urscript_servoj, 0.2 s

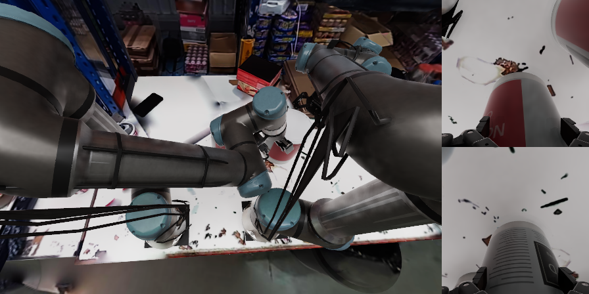R joints -109 -90 -113 -87 106 -144, 326 -358 164, -22 36 -91, -85 -53 0, 88. L joints 10 -98 132 -148 -81 -20, 255 -244 164, 23 -36 -91, 85 53 0, 88. Camera -111 6 757, 50 -6 -86, -6 -100 3
servoj([-1.8987, -1.5666, -1.9691, -1.5218, 1.8425, -2.5060]) # right
rq_move(0) # right
servoj([0.1808, -1.7045, 2.3027, -2.5773, -1.4175, -0.3408]) # left
rq_move(0) # left

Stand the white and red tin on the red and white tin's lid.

servoj([-1.8864, -1.5430, -1.9350, -1.5827, 1.8516, -2.4939]) # right
servoj([0.1901, -1.7456, 2.2680, -2.5171, -1.4144, -0.3351]) # left
